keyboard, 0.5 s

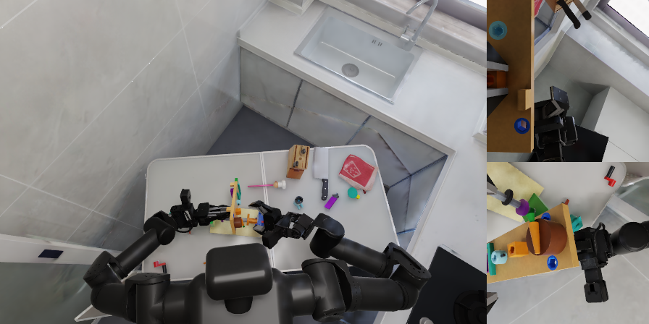R 29 1087 188, -79 54 28, -16 -63 76, 92. L -68 1118 209, 98 -17 6, -5 -58 -81, 18. Camera 1373, 0 93 35, 100 0 0

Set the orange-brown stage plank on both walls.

R> a13 f11 w29 k8 q16 l7 L> d13 r2 s6 k15 q12 l8 x14
